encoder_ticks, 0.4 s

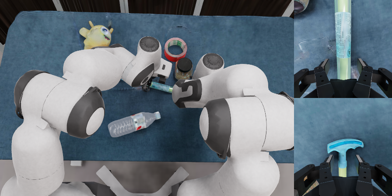R joints -3 12 2 -151 0 163 62, 430 -253 36, 1 1 -100, -96 30 0, 42. L joints -16 30 -14 -120 13 149 22, 497 -48 28, -1 0 -100, -96 29 0, 56. Camera 6 -35 1173, 34 0 -94, -1 -100 0
2013,2184,2075,336,2045,3900,2748,42,1863,2395,1886,683,2196,3741,2301,56

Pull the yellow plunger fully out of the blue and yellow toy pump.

2020,2199,2069,341,2033,3907,2760,42,1861,2390,1888,676,2196,3744,2300,56
